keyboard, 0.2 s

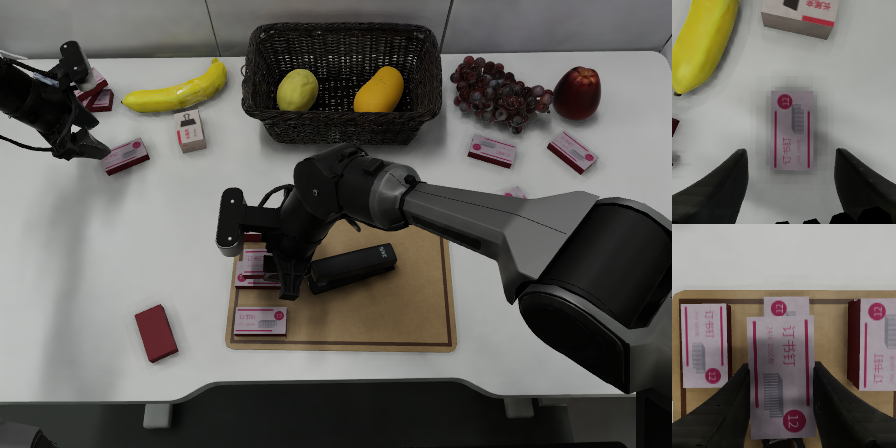R -84 631 266, -37 93 -1, -1 1 100, 36. L -356 627 464, 35 92 17, 46 -1 -89, 52. Camera 699, 0 89 45, 100 1 0

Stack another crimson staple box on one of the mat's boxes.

R> a9 f22 s1 x12 L> d7 f25 w3 i1 e1
